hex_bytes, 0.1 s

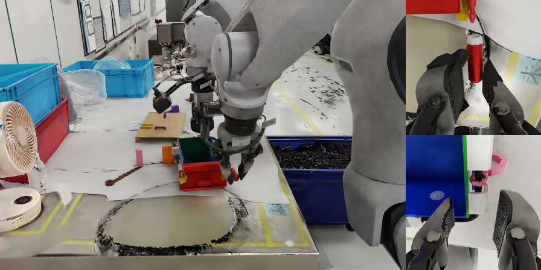R 1 329 818, 0 100 -1, -16 1 99, 37. L 64 333 615, -3 97 24, 99 -1 16, 11. Camera 400, 0 38 93, 100 0 0

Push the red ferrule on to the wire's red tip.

8047FF817800800800B2E800800800800800800FFF
